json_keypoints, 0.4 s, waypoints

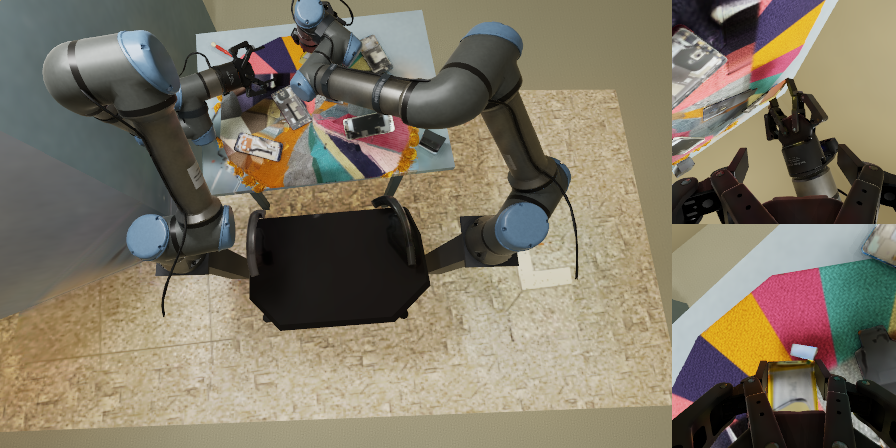R 646 61 60, 34 3 -94, -50 -84 -21, 51. L 545 186 151, 50 -83 -25, 76 28 59, 87. Camera -178 -7 1118, 22 0 -98, -3 -100 -1
{"right": {"points": [605.3, 57.1, 173.2, 663.5, 90.8, 67.7, 628.1, 31.5, 52.9]}, "left": {"points": [485.3, 285.8, 181.2, 585.8, 201.1, 182.7, 504.4, 171.1, 119.9]}}

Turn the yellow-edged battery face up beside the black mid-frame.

{"right": {"points": [595.0, 81.9, 138.4, 665.5, 82.1, 36.8, 635.8, 29.9, 33.8]}, "left": {"points": [476.8, 298.5, 179.8, 576.6, 212.9, 180.7, 494.3, 183.8, 117.9]}}
